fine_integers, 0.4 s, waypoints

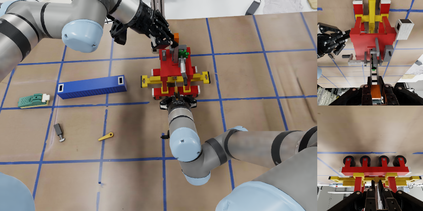R 534 -62 96, 79 1 -61, -1 100 0, 12. L 626 -52 291, 1 -67 -74, 100 1 0, 21. Camera 178 -25 797, 41 4 -91, -2 -100 -6
53384,-6179,9620,-168,22319,60,1151,62598,-5163,29144,17844,17975,-6871,2057

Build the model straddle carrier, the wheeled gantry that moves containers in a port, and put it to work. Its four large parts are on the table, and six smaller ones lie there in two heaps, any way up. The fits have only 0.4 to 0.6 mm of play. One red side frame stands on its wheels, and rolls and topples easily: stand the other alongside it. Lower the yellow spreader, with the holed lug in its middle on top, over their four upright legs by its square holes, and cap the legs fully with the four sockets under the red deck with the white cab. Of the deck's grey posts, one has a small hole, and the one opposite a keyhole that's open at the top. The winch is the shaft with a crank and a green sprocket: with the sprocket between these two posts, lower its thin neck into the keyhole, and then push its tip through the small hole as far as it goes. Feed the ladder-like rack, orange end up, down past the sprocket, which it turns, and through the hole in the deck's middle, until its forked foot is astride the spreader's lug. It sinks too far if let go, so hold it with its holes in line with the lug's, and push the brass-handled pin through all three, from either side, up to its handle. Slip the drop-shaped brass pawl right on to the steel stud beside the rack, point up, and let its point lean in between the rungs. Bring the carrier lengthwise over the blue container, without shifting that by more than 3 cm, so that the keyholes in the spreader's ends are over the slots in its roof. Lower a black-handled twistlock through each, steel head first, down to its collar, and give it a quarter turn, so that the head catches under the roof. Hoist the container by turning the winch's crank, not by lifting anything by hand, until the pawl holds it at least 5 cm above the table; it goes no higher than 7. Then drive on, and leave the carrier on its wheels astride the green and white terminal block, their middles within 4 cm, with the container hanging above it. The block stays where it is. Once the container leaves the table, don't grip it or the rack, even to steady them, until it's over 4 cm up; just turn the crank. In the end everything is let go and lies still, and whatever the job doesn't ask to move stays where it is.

54143,-6224,9571,-128,22211,12,1,62597,-5161,28614,17759,18049,-6833,0
